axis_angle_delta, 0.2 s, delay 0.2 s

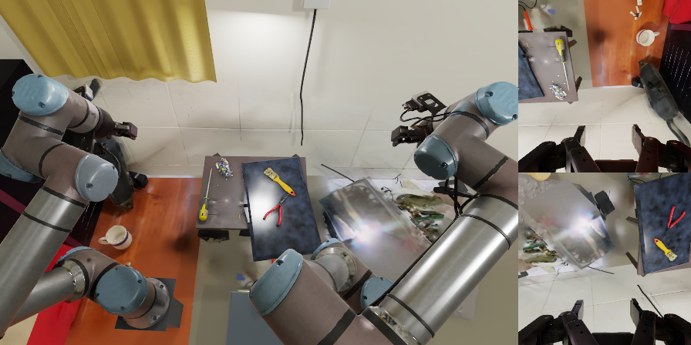R 378 -420 417, 44 4 -90, 9 99 8, 64. L 377 388 415, 46 0 -89, 1 100 0, 64. Camera -151 -25 1044, 55 2 -83, 4 -100 0

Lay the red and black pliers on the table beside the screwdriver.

right position: -2.4 -4.0 -6.3; rotation: 0.60 0.41 -0.69 41.7; gripper: 5.0
left position: -0.7 -12.7 -7.9; rotation: 0.15 0.57 -0.81 7.4; gripper: 6.5
